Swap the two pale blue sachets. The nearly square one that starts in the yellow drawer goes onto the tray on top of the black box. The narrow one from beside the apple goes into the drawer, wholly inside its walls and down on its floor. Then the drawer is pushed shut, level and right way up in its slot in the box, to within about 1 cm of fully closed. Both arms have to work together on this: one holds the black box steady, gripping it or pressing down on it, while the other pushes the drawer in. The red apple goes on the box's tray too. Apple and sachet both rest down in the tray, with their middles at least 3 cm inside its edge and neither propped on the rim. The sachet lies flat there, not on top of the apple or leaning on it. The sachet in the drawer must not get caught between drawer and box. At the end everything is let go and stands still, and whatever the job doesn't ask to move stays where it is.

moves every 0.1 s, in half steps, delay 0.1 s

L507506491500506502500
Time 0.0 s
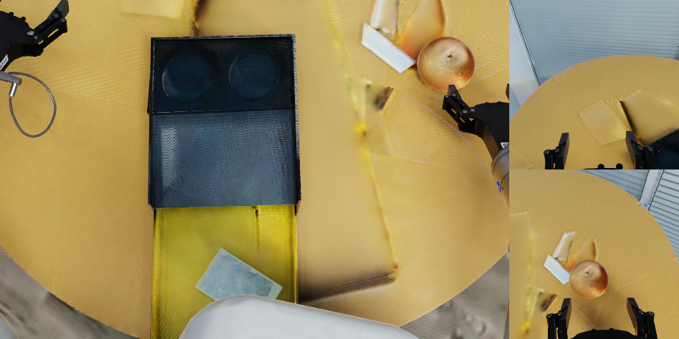C575 R572732340495559581600502505070e573725214 L432701360536529589593500462071e425725232

L515512483498512504500
L529528460497524508500
L542538443495534510500
L547550430493540515500
L550554424493544517500
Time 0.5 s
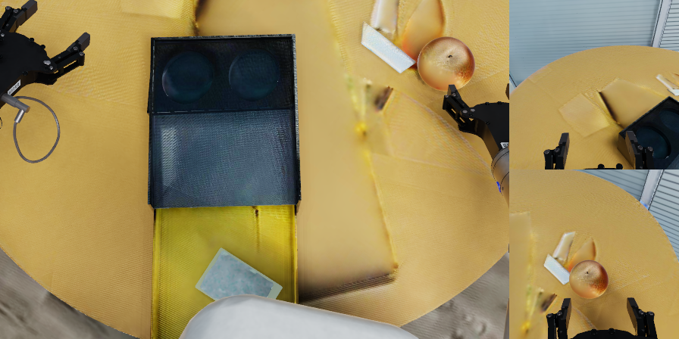C575 R572732340495559581600502505070e573725214 L442707349555534577580506440071e418722226

L552558422493546517500
L554556421493546515500
L556556421493546515500e427450470
L556554419493546517500e418440478
L556560417491546519500
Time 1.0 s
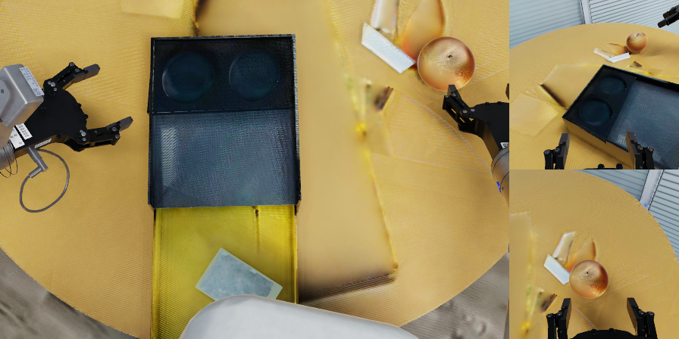C575 R572732340495559581600502505070e573725214 L458721326577547544543512411071e402711219

L558556417491548517500
L558554419493548515500e435448521
L556552421495548514500e430440532
L556558417493548517500
L556554417493548517500
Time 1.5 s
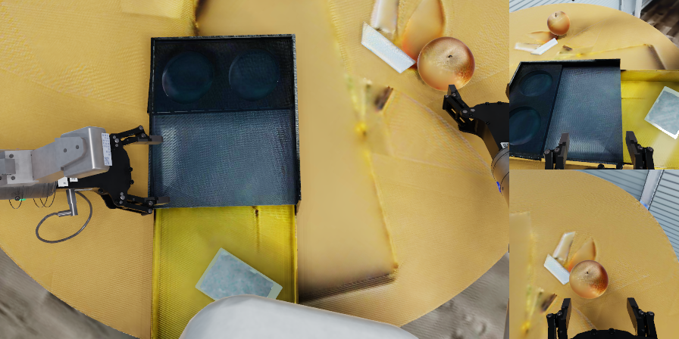C575 R572732340495559581600502505070e573725214 L472734308581558510505511401071e389701225

L558548421495548516500e460462573
L558546423495548514500e467466585
L552548422493548517500
L552546426495546514500
L550534442497538510500e517516567
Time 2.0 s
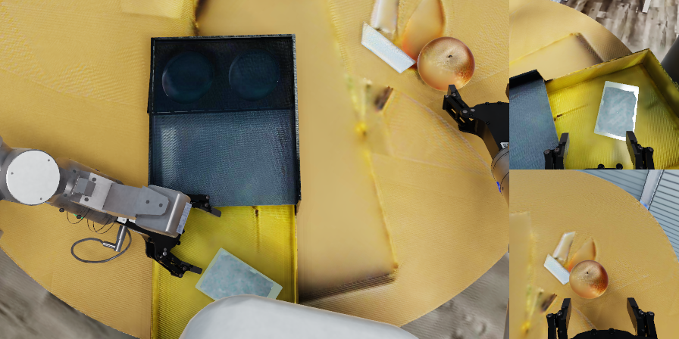C575 R572732340495559581600502505070e573725214 L485746287568569475462503407071e385697241

L542526452496530506500e515508561
L524520470498520506500
L515512481500512504500
L507504493e500492520
L504500498e495490514
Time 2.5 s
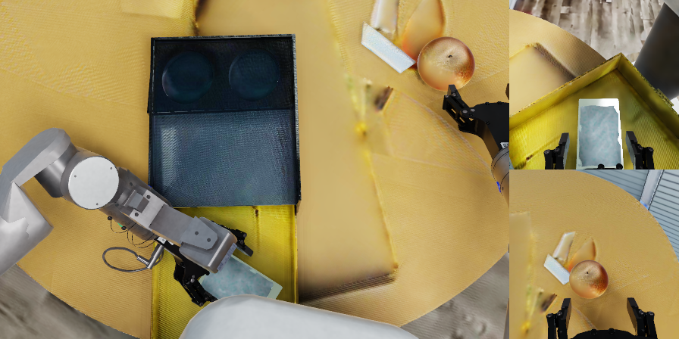C575 R572732340495559581600502505070e573725214 L492751279560571463448500415071e388700250

hold
hold
hold
L506516496
L511532489500502500500
L515536483
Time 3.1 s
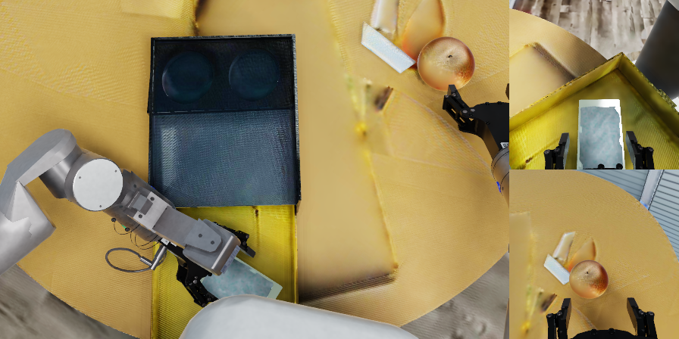C575 R572732340495559581600502505070e573725214 L493754279560571463447501415071e388699252

L515536483e497492518
L513530487e494484525
L503524492
L502510496
L502504500
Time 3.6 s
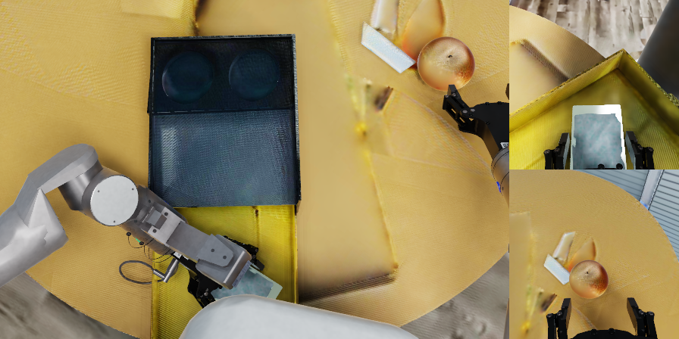C575 R572732340495559581600502505070e573725214 L495760276560571463447500415071e388699254

hold
hold
hold
L500502500500500500478
L500502500500500500478
L498502498498500500485
